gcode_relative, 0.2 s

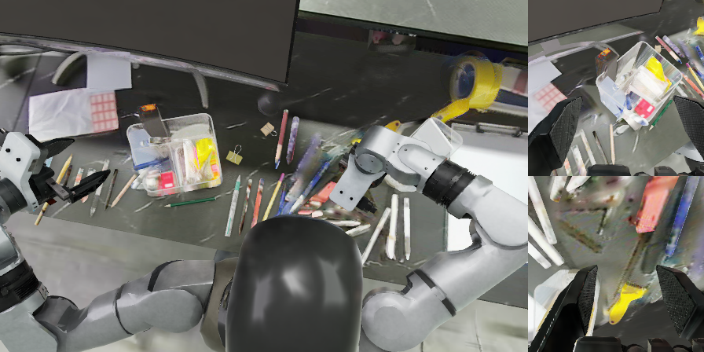R 246 -120 80, -1 -6 -100, 41 91 -6, 51. L 160 347 221, 71 -41 -57, -47 -88 6, 82. Camera 64 39 748, 22 4 -98, 18 -98 0

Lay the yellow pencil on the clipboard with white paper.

T1 G91 G1 X-14.7 Y46.8 Z-12.7 A0.1 B-0.2 C2.1 S50.8
